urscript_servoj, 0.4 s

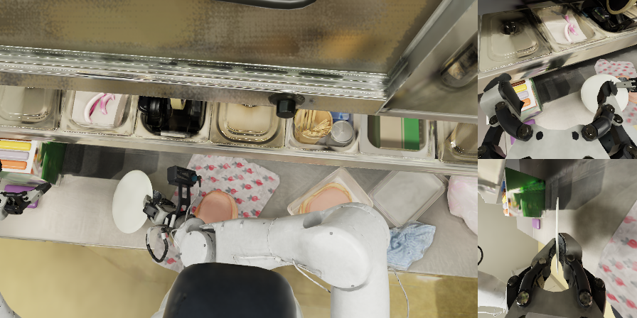R joints -137 101 145 -112 120 -8 -35, 332 218 134, 49 70 -52, 5 -62 -79, 3. L joints 92 -56 -153 -121 0 -29 -82, 353 448 286, 88 -38 -29, -38 -92 4, 120. Camera 184 -18 1118, 26 2 -96, 8 -100 0
servoj([-2.3841, 1.7567, 2.5246, -1.9573, 2.0987, -0.1316, -0.6180]) # right
rq_move(248) # right
servoj([1.6067, -0.9777, -2.6675, -2.1143, 0.0026, -0.5036, -1.4269]) # left
rq_move(0) # left

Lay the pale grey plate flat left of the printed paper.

servoj([-2.4655, 1.7976, 2.5140, -1.9165, 2.0566, -0.1715, -0.6812]) # right
rq_move(255) # right
